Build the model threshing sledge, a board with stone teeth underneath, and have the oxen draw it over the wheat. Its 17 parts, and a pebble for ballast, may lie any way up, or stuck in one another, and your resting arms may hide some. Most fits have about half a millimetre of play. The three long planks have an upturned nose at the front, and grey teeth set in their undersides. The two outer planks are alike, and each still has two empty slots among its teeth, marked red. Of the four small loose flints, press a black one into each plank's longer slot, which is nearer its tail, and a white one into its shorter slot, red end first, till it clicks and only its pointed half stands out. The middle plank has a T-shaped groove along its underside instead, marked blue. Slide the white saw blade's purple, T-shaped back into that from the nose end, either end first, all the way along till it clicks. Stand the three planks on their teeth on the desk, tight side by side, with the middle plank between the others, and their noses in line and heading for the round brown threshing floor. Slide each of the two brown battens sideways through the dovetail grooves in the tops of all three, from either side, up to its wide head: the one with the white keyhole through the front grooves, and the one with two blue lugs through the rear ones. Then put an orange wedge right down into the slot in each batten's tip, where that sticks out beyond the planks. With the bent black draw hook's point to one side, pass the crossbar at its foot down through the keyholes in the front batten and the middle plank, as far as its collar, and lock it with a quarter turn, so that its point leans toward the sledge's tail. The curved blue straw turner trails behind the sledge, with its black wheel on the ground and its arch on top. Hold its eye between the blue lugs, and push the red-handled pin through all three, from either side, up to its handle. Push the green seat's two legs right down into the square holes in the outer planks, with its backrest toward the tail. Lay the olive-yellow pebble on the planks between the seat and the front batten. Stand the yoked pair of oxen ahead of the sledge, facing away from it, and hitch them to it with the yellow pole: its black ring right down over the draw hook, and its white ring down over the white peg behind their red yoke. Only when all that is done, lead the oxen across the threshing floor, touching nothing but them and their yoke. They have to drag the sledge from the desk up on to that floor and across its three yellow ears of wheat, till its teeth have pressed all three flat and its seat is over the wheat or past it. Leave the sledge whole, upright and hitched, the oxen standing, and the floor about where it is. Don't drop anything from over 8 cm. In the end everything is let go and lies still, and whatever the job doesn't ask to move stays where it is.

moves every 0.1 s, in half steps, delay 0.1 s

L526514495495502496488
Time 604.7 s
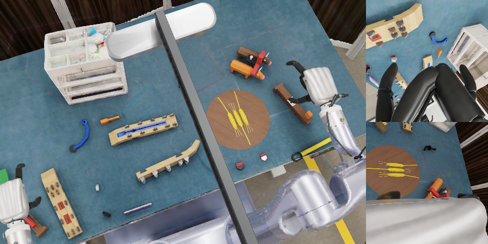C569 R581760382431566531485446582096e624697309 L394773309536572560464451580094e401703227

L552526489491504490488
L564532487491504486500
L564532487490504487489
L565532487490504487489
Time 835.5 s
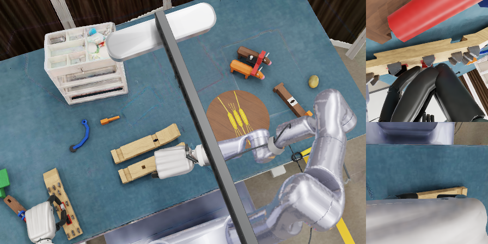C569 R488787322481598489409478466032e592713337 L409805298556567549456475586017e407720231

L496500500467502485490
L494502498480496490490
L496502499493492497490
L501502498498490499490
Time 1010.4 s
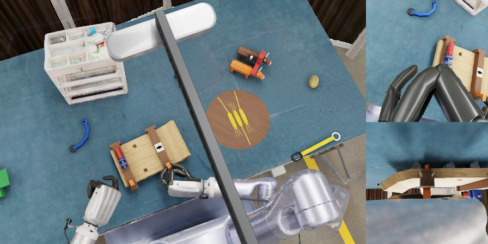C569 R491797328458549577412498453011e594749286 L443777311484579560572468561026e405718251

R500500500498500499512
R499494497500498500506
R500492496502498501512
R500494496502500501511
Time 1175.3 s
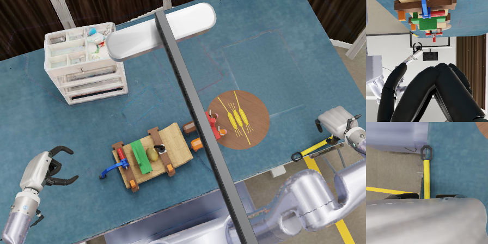C569 R614795352484596477456514589028e623683309 L425766320590534528472497596064e398680245

R506506496497498501500
R501504498
hold
hold
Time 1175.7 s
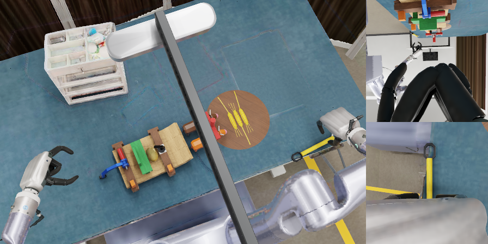C569 R615796351484596476455515588028e623685309 L425766320590534528472497596064e398680245

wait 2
R497528497
R496550494
R492554493
R497528497
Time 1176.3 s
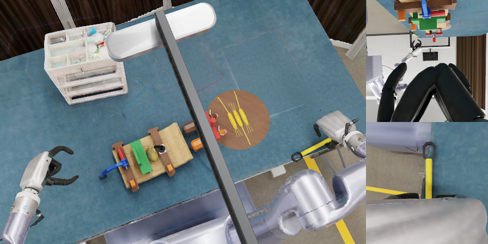C569 R614804350484596475454515588028e624691309 L425766320590534528472497596064e398680245

R497522497
R499524497
R496526494
R499520497
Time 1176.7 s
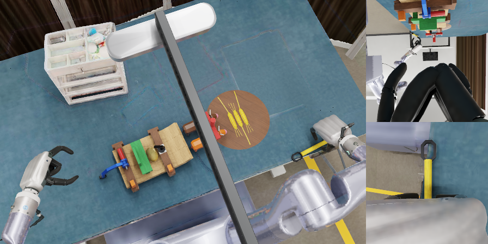C569 R614808349484596475454515588028e624695309 L425766320590534528472497596064e398680245

R500512500
R500510500
R499512497
R499512497
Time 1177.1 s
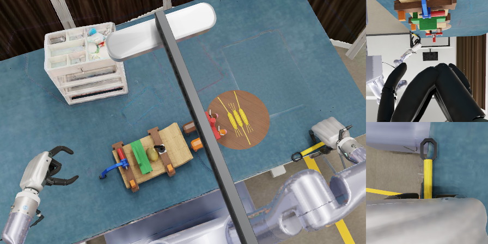C569 R613811349484596475454515588028e624698309 L425766320590534528472497596064e398680245

R500508500
hold
hold
R502500501500502500492
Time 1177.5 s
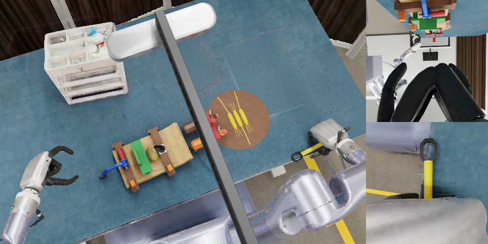C569 R613812348484595475454515588028e624699308 L425766320590534528472497596064e398680245

R502502501500502500492
R500504500500500500488
R498504499500500500492
R500502500500500500490
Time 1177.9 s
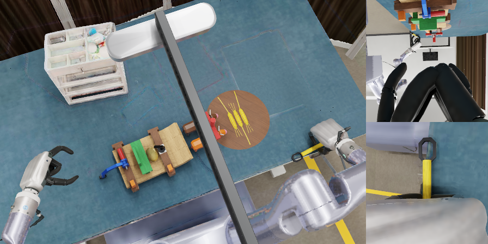C569 R613812349484596476455515588012e624700308 L425766320590534528472497596064e398680245

R500500500500500500492
R501500498500500500492
R501498498500500500492
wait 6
R497470501
R495440502
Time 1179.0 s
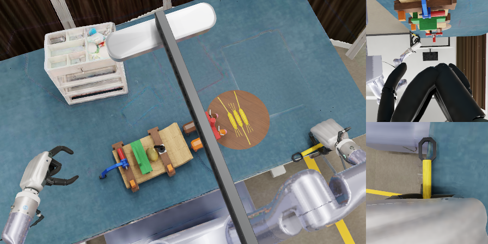C569 R612810348483595475455515588012e624697309 L425766320590534528472497596064e398680245

R476446516501502503492
R451464526500504504492
R438472527499506508492
R465482518500504504492
